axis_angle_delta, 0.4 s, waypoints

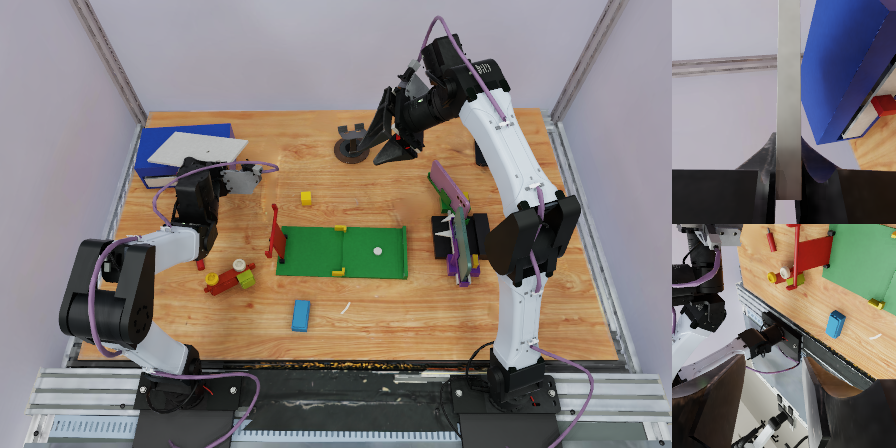R 368 -45 296, 12 76 -64, -4 -65 -76, 41. L 442 332 174, 96 15 -24, -23 -12 -97, 6. Camera -196 -4 958, 52 2 -85, 1 -100 -2

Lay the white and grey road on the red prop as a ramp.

right position: 2.2 5.7 3.1; rotation: 0.96 0.08 0.28 17.1; gripper: 4.2
left position: -2.1 -3.7 4.8; rotation: -0.26 -0.46 -0.85 17.3; gripper: 0.0
